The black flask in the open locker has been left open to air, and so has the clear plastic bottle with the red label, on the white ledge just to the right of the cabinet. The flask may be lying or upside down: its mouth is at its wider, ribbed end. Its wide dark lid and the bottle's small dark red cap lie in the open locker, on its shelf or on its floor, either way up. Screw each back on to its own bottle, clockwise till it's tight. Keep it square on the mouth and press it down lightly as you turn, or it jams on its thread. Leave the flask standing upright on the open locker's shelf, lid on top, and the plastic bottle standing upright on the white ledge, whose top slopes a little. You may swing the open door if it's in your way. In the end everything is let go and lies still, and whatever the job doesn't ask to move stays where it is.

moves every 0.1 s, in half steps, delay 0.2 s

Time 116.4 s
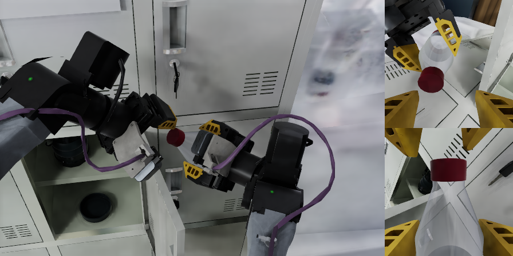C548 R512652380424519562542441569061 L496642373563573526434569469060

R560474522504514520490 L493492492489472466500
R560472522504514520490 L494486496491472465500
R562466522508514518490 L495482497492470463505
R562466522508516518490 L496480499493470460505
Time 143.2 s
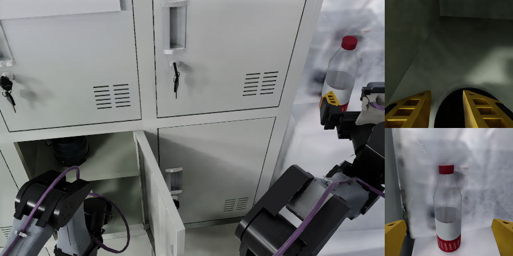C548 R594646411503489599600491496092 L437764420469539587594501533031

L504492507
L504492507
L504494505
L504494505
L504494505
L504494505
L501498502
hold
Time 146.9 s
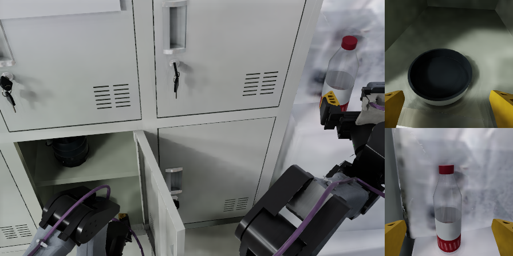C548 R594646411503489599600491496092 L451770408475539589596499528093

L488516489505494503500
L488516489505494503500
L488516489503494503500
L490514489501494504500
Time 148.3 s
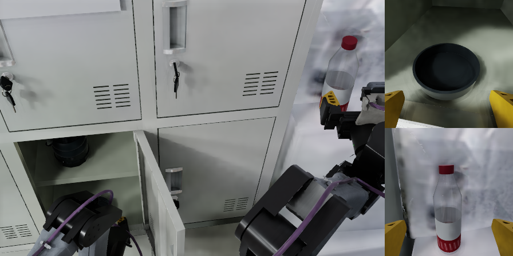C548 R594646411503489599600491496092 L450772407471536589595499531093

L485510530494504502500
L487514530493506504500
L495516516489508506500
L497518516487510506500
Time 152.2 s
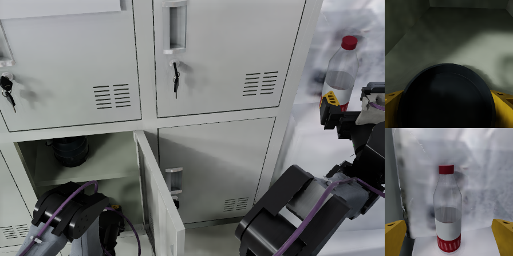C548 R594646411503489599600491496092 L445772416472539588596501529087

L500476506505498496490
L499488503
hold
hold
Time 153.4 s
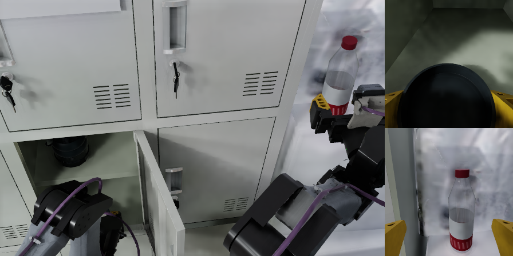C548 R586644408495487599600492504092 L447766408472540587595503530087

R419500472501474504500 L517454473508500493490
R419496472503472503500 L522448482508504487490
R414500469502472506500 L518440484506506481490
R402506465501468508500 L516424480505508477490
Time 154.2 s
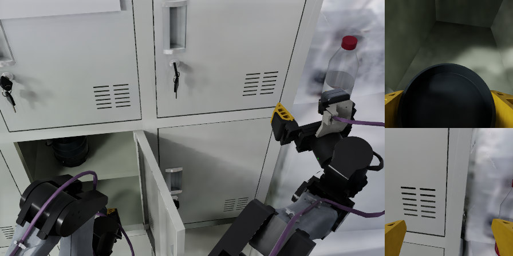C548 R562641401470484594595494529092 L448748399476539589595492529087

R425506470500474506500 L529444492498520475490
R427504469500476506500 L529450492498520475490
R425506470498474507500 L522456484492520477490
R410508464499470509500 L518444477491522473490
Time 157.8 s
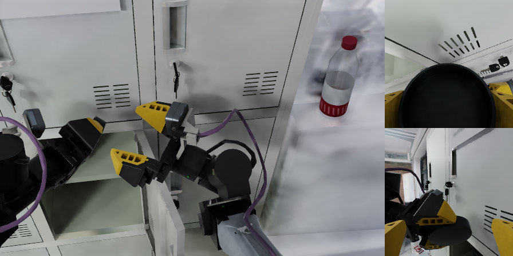C548 R482633372410469532534499594092 L464648381552518584548413489087

L545412483502524480490
L543424484500522481490
L540440487497522484490
L541448491498520486490
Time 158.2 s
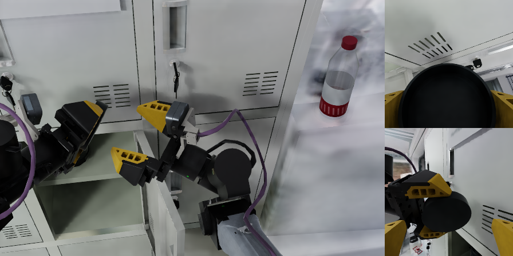C548 R482633373411469533535499594092 L467636379557511581538409486087

L540452493499520490490
L538458494499518492490
L535462492500518494490
L534464493500516494490
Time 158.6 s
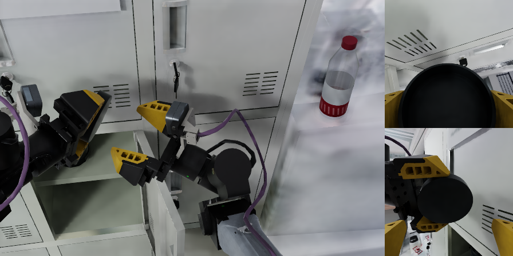C548 R482634373411469533535499594092 L470630378561508579531406486087

L532466494500516494490
L532466496500516494490
L530466496503516495490
L528470497503516497490
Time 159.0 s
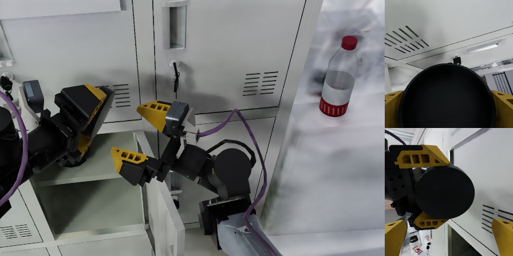C548 R482634373411469533535500594092 L472627377562507578528405486087

L526474496503514497490
L526478496502514499490
L524478496502514499490
L524478496504512499490
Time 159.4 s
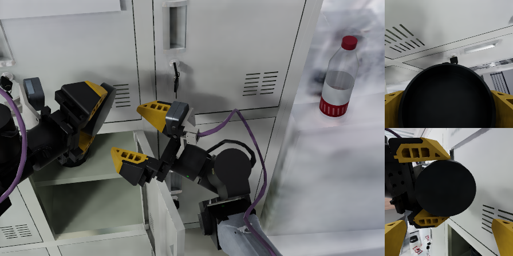C548 R482634373411469533535500594092 L472626377563506577526404487087

L525480498504512499490
L520484498504510499490
L512488498504508499490
L506490498
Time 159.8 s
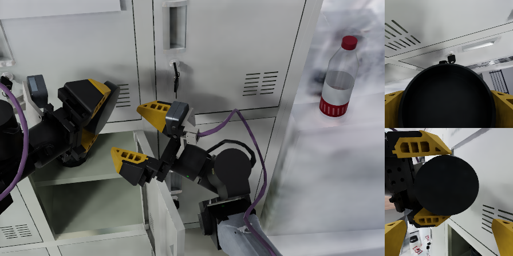C548 R482634373411469533535500594092 L474625377566506575525404486087

L502492499
L500492500
L499492503
L499494503
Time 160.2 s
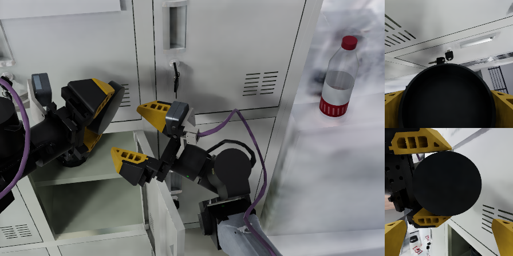C548 R482634373411469533535500594092 L476624377568506573524404485087

L499494503
L498496501
hold
hold
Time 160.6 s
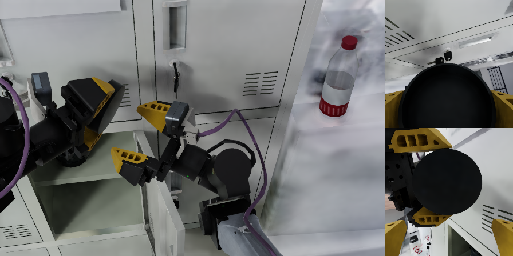C548 R482634373411469533535500594092 L476624377568505573524404484087

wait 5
R490496501
R478490505
R472486509
R472478516
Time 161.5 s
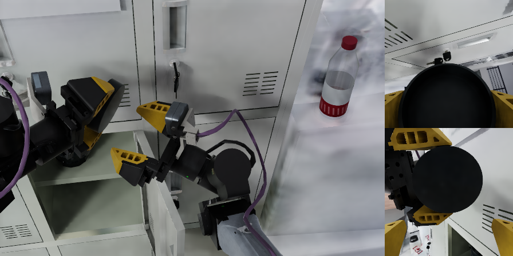C548 R481634372410470532534499594092 L476623377568505573524404484086

R477468520501508504500
R484466520501510504500
R485468520501510504500
R488470521501508504500
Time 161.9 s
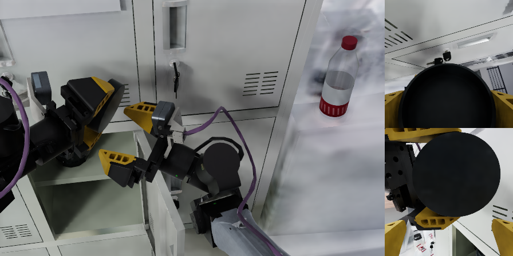C548 R476634372409471530532500595092 L476623377568505573524404484086

R487468519501508504500
R487466519501508504500
R490460514503506503500
R492458515503506503500
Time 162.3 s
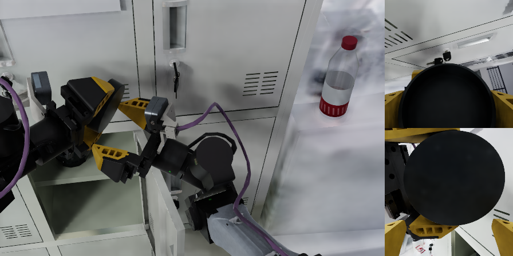C548 R473633374410471532533501594092 L476623377568505573524404484086

R500454513501506504500
R503450509501506504500
R508448506501506504500
R511444501501504504500
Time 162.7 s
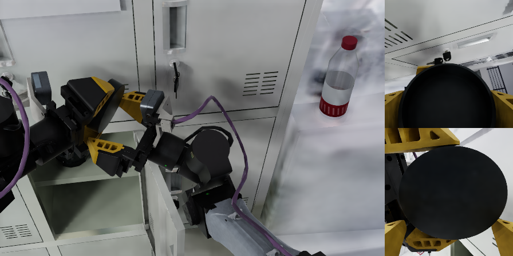C548 R472630375410471532533500594092 L476623377568505573524404484086

R510450499503504503500
R509456495504504505500
R509462497504504505500
R509466497504504505500
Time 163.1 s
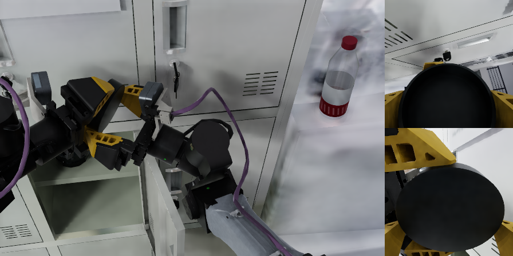C548 R472627376410472532533501594092 L476623377568505573524404484086

R509464497506504504500
R509464497506504504500
R509468497506504504500
R508478499
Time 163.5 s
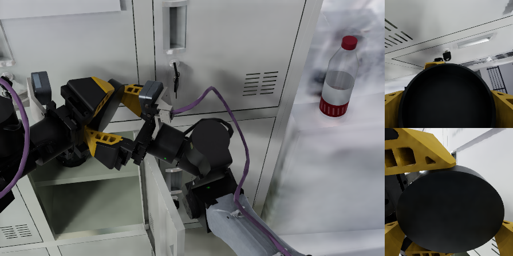C548 R472626375410472532533501594092 L476623377568505573524404484086

R504490501
hold
hold
hold
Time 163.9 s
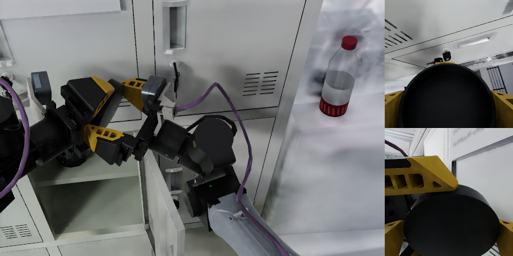C548 R473622375411469533535499594092 L476623377568504573524404484086

hold
R500500500500500500460
R498500501500500500460
R497500499500498500460
R497500499500498500460
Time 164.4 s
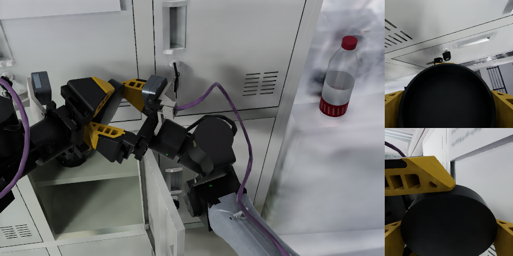C548 R473622375411469534536500593086 L476623377568504573524404484086

R497500499500498500460
hold
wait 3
L498502501499500503514
L498502501499500503508
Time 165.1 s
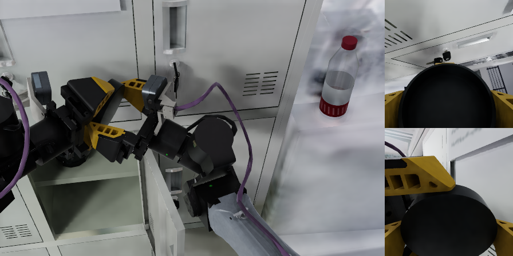C548 R473622375411469534536500593086 L476623377568504573524404484086

L498502501499500503507
hold
R497506499
R497506499
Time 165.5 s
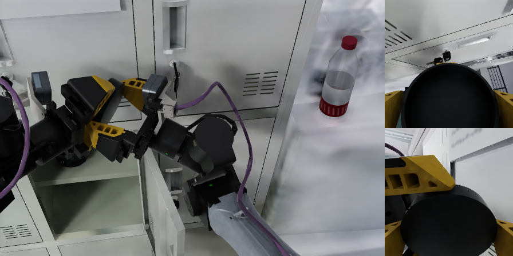C548 R473622375411469534535500594086 L476623377568504573524404483093

R500504500 L486500484
R500504500 L470498468
L459498452
L453502448
R501502497515506495490 L475514464
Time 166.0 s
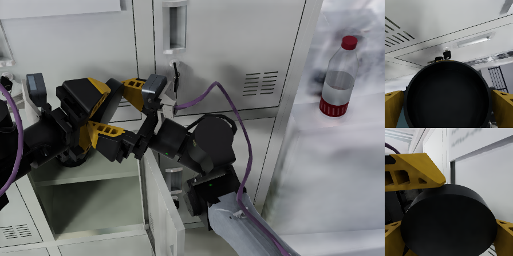C548 R473622375411469533535500594086 L473622374567505574525404484093

R505500496528512491490 L496518480494506502500
R507498496542516486490 L509526497492508503500
R511496494548520486490 L511530501492508503500
R512492492552522485490 L511526501494508502500
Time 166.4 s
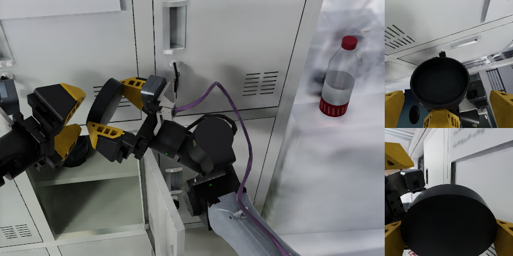C548 R473622375411469533537494593086 L467619368566502575524405482093

R514490491556522486490 L511524501494508502500
R518488490558524485490 L509516501496506501500
R518488490559524487490 L505508503
R519490487559524487490 L503506503
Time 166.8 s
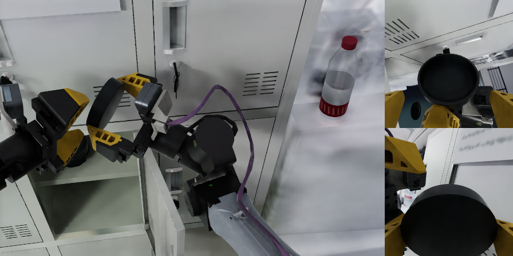C548 R474621375411468533542471586086 L468622368567505574524404484093

R517492488559524487490 L501504504
R518494490558526485490
R518492490558526485490
R520494489558526485490
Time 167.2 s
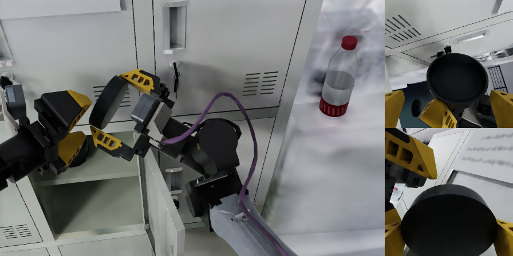C548 R475620374412466533547447571086 L468623368568506573525404484093

R518494490556524486490
R517496488556524486490
R515496487556522484490
R515498487556522484490
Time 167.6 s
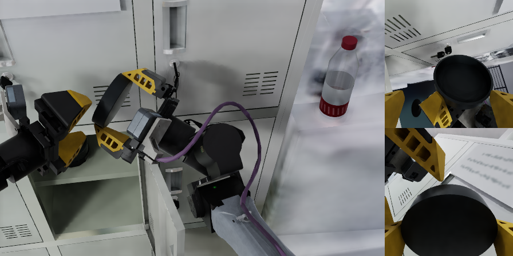C548 R477618374413463533549428549086 L468623368568506573525404484093

R515498487556524484490
R515498487556524484490
R515498487556524484490
R515498487556522484490
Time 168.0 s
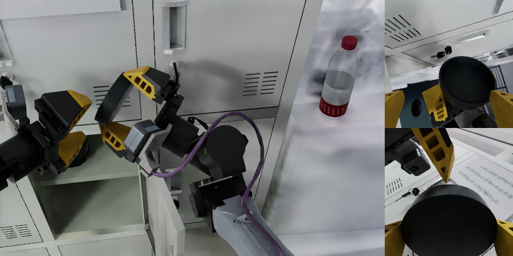C548 R478617373413461532547415524086 L468623368568506573525404484093

R515498487556522484490
R515500487556522484490
R513500489556522484490
R513502489554522484490
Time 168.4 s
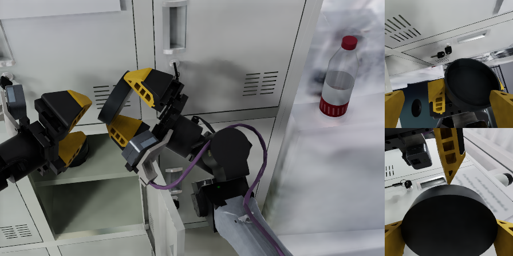C548 R479615372413460530541409497086 L468623368568506573525404484093

R511502490554522484490
R512504492554524484490
R511504494552524485490
R511504496552524485490
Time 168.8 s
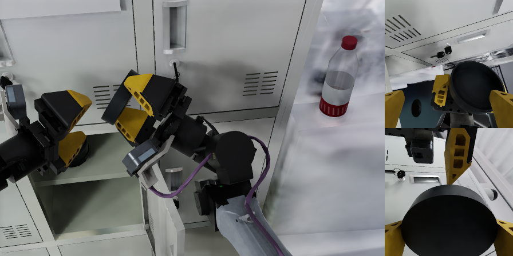C548 R481613371413458527533411469086 L468623368568506573525404484093

R511504496551524483490
R511506496551524483490 L495528510502490512500
R509504497549522484490 L488556521504480524500
R508504497538516487490 L487554519504482524500
